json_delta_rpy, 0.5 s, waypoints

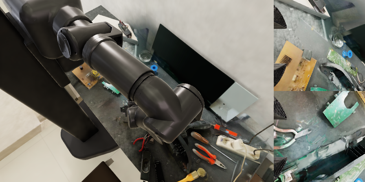R 97 -283 79, 26 39 -88, 83 -56 0, 73. L 212 259 173, 36 -61 -71, -86 -51 0, 68. Camera -115 -567 957, 30 35 -89, 75 -66 0

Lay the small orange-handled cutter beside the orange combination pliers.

{"right": {"position": {"x": -2.9, "y": -7.7, "z": -12.3}, "rotation": {"roll": -0.8, "pitch": 0.3, "yaw": -0.8}, "grip": 0.71}, "left": {"position": {"x": -0.1, "y": -0.1, "z": 0.0}, "rotation": {"roll": 0.1, "pitch": 0.0, "yaw": 0.1}}}
